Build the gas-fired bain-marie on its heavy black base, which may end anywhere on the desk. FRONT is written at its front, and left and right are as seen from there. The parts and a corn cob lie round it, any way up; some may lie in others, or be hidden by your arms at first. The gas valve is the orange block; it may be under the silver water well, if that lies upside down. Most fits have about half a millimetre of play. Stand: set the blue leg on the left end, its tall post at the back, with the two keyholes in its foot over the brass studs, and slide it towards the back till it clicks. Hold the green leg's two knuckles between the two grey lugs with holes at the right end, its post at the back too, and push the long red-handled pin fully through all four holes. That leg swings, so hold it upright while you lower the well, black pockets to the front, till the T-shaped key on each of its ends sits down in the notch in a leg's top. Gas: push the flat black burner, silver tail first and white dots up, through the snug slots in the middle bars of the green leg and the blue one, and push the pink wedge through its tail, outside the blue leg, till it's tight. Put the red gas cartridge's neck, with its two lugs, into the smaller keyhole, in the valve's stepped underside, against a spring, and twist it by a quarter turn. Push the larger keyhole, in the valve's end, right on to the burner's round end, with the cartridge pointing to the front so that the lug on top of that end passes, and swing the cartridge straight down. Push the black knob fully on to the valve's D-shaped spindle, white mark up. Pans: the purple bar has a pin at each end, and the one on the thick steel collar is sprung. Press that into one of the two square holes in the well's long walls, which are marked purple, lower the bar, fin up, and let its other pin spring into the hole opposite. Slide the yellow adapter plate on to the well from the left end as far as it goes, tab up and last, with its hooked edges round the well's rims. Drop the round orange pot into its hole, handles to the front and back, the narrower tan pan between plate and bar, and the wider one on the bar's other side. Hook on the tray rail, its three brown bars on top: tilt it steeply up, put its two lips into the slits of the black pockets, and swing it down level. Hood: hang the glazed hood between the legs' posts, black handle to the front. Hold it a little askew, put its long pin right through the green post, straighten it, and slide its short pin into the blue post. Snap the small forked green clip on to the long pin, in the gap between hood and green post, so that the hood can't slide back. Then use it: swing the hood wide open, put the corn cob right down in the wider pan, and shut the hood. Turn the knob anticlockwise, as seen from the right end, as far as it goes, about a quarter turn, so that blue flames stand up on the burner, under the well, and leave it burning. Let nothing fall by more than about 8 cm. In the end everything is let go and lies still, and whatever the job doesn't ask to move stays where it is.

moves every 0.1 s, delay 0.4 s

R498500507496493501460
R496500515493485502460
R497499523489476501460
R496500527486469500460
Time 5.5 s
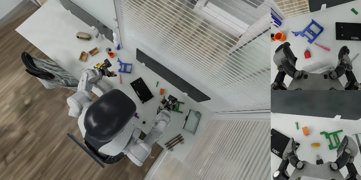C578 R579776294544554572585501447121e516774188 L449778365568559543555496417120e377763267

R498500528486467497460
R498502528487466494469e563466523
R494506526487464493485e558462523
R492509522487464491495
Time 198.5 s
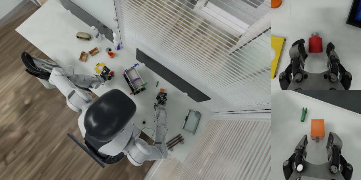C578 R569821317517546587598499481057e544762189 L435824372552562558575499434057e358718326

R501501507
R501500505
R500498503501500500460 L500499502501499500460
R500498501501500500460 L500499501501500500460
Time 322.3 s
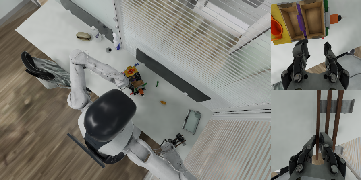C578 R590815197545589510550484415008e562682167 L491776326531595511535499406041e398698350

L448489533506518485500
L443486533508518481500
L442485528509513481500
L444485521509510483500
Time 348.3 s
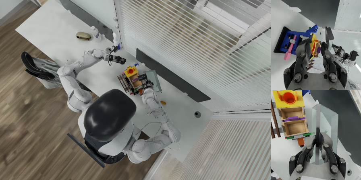C578 R522758333499571571593474527008e561739226 L478776385595531492531405495024e370727333

R462480530499491517493
R475486521499494514493
R483490516500497510493
R492494509500499505493
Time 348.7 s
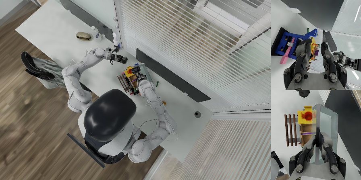C578 R504752345479571567591490540008e556736239 L480777387595530492530405499024e374731334

R497497503
R500498501
R500498501
R500498501
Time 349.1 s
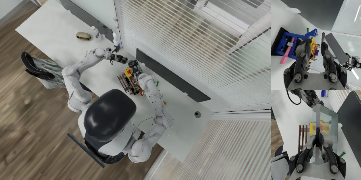C578 R494747353461567563588506547008e550736247 L480776387595530492530405499024e374731334

R499498501
R499498501
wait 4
R500504500
R500508500501499500493
R500511499
R501510499
R500507499
R501505497
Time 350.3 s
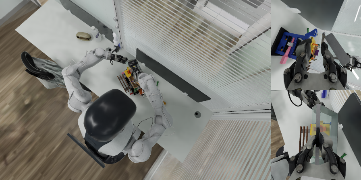C578 R494748353460566564588506548008e550736247 L480777387595530491530405499024e374731334

R503505495
R504504494
R502503496
R500501498
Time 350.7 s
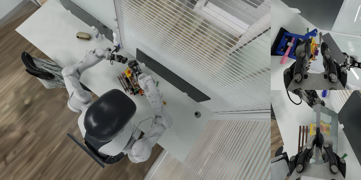C578 R494750353460566564587506548008e550738246 L480776387595530492530405499024e374731334

R500501500
hold
hold
hold
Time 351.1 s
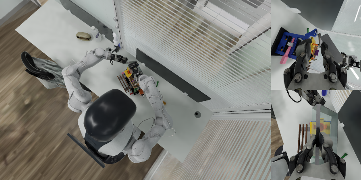C578 R494751351460566563587506548008e551738244 L480776387595530492530405499024e374731334

hold
R501502500
R501503500
R501503500
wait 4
R502501497
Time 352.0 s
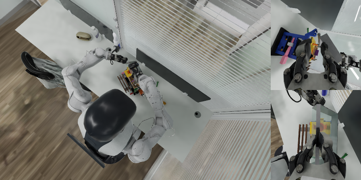C578 R495752351460566564588506548008e551739244 L480776387595530492530405499024e374731334

R503501495
R502500495
R501499495
R502499494
R502500495
R502500494
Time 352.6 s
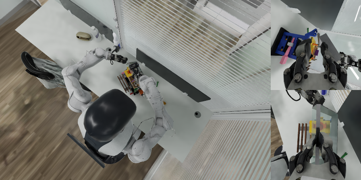C578 R496753350461566564588506548008e551739243 L480776387595530492530405499024e374731334

R503500493
R503501495
R503501495
R503501493
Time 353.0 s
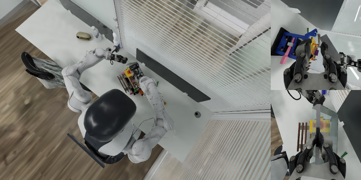C578 R496752348460566564587506548008e552740241 L480776387595530491530405499024e374731334

R503501494
R503502494
R504502493e507497493
R503502494e507496494
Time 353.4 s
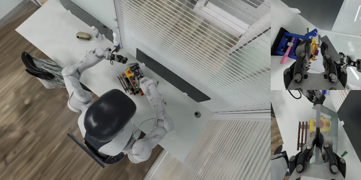C578 R497752347460565564587506548008e553740239 L480776387595530491530405499024e374731334

R500500500
R500500500
hold
hold
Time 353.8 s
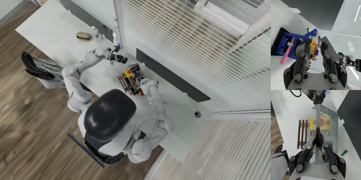C578 R498753345460566564587506548008e555740238 L480776387595530491530405499024e374731334

hold
R500500498
R501500497
R500500498
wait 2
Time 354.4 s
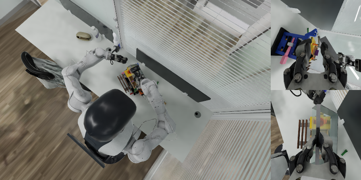C578 R498753345460566564588506548008e555739237 L480776387595530491530405499024e374731334

hold
R498501501498500499493
R497503503496500498493
R497503504495500498493
R497503504495500498493
R496504504495500498493
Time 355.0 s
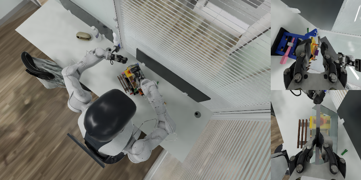C578 R499753344461567564588506548008e555739238 L480776387595530491530405499024e374731334

R496503503496499498493
R497501501e502490505
Re504492501
hold
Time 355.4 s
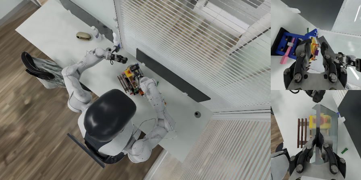C578 R498755346463572559588507547008e554737242 L480776387595530491530405499024e374731334

hold
hold
R500499501501501500493
R500499502
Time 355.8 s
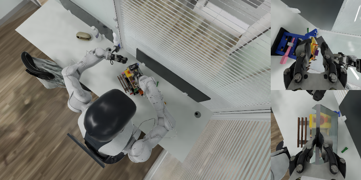C578 R497755346463573557588507548008e554734243 L480776387595530491530405499024e374731334

hold
hold
hold
hold
R499499502
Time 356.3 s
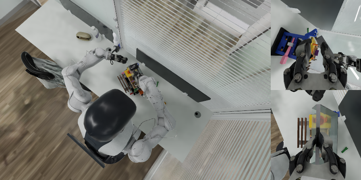C578 R497755347464573558588506547008e554734243 L480776387595530491530405499024e374731334

R498499504
R497499505
R496499505
R496499505
R497498505
R497499505e501493503
R497499505e501493503
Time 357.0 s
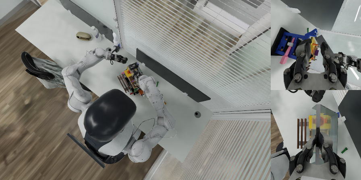C578 R496755348464573558588507546008e553734245 L480776387595530491530405499024e374731334

R498499503
R499499502
R499499501
R500500500
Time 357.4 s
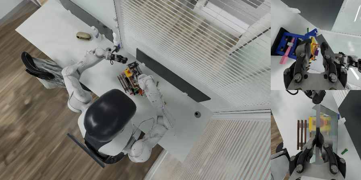C578 R495755350464573558588506547008e553733246 L480776387595530491530405499024e374731334

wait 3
R497503498501500497493
R493506496503500493493
R490509494505500490493
R489510493505500489493
R488512493506499487493
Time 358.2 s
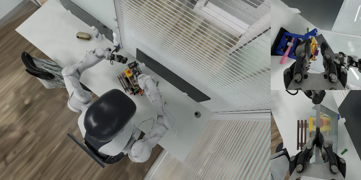C578 R495755350465573558588505547008e553732246 L480776387595530491530405499024e374731334

R487515493507499485493
R487517492508499485493
R488517492508500485493
R489518493507500485493
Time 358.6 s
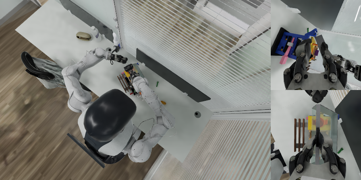C578 R491758348475573564588490546008e552732247 L480776387595530491530405499024e374731334

R490518494506499485493
R494512496503499491493
R496511496503500492493
R496511497504501491493
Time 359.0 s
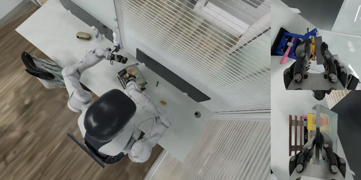C578 R486765345492568573582463543008e551732248 L480776387595530491530405499024e374731334

R496511497504500491493
R497509497502500494493
R498507498502500495493e497493506
R498507498502500495493e497491507
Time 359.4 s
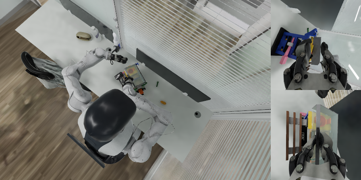C578 R483770344501563577576450540008e548732251 L480776387595530491530405499024e374731334

R499506498501500495493
R499506499502500495493
R499507498502500495493
R499505499501500496493
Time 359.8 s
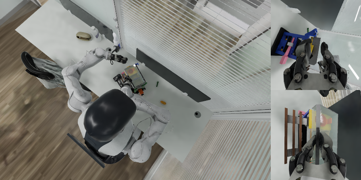C578 R482773343506560580572442538008e547730253 L480776387595530491530405499024e374731334

R500502499
hold
hold
hold
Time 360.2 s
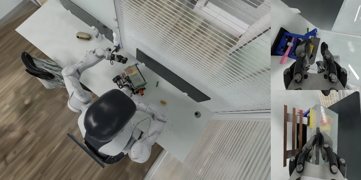C578 R481775343509557582569437537008e545729255 L480776387595530491530405499024e374731334

R500500499500500500517
R500500499500500500517
R501501500500501500513
R502501500
R502502499
R502502499
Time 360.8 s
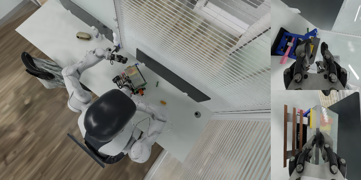C578 R481775343509557582568437537021e545729255 L480776387595530491530405499024e374731334

R502502499
R502502499
R503503499
R502494487
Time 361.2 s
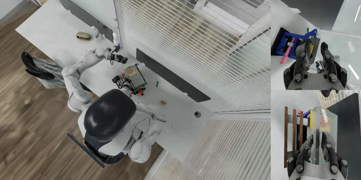C578 R481774343509557582568437536023e545729255 L480776387595530491530405499024e374731334

R500484475499500501500
R504481471501499508500
R512483473503501514500
R519487474504502519500
R522490474505503523500
R522494479504504519500
R518498484502504513500
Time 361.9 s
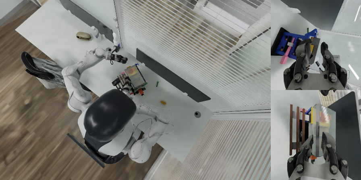C578 R483767333504556583575443535023e552729247 L480776387595530491530405499024e374731334

R528500482503505521500e512523434
R541501477504507530500e510524407
R554513477502511537500
R555518481501512540500
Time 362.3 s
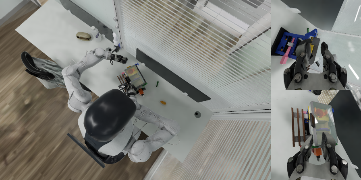C578 R491764325493550586588462529023e562735225 L480776387595530491530405499024e374731334

R555524487499515539500
R551526492499516538500
R543526496499517538500
R540527498498519538500
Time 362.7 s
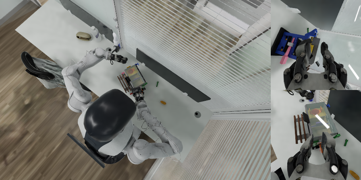C578 R508765317479538590598511518023e564741196 L480776387595530491530405499024e374731334

R533525501499520537500e482519487
R530525503499521536500e480523491
R524524504498522536500
R523524504497523535500
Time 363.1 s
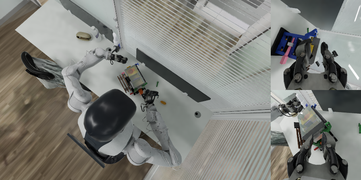C578 R526774315482527595577563497023e560743181 L480776387595530491530405499024e374731334

R520522506497524534500
R519521507496525533500
R516521507495526532500
R515521508494527532500e460533514
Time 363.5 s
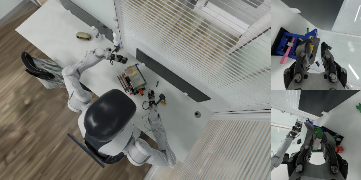C578 R537784317500524597531592477023e552752179 L480776387595530491530405499024e374731334

R513521508493527532500e455533520
R514521508493528532500
R513522508492528532500
R512522509491527532500
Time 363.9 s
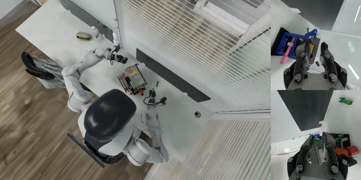C578 R543792320522536591475592469023e540763184 L480776387595530491530405499024e374731334

R513522510490526532500
R514521512490526531500
R515522512490525531500e471499559
R514523513490525532500e479491561
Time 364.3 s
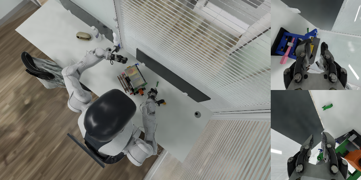C578 R548802322533560573427565480023e524773198 L480776387595530491530405499024e374731334

R512523513491522528500
R511521514491520523500
R508517510493514516500
R504511509495509511500
